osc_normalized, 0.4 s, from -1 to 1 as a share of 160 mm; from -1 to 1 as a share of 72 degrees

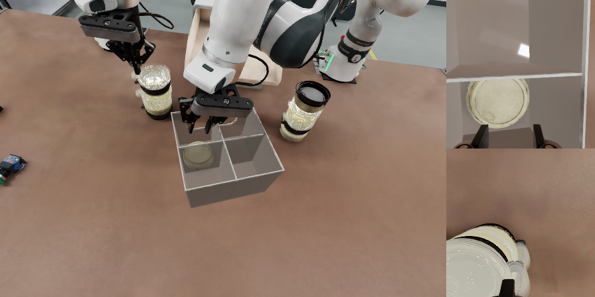R 394 -263 168, 0 0 -100, 2 -100 0, 1. L 559 -53 131, 8 -23 -97, 33 -91 24, 43. Camera 932 5 567, -59 2 -81, -9 99 9

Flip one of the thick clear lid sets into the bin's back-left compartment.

[0.003, -0.004, 0.274, 0.002, -0.001, -0.001, 0.99, -0.043, -0.050, 0.457, -0.088, 0.009, -0.058, 0.03]
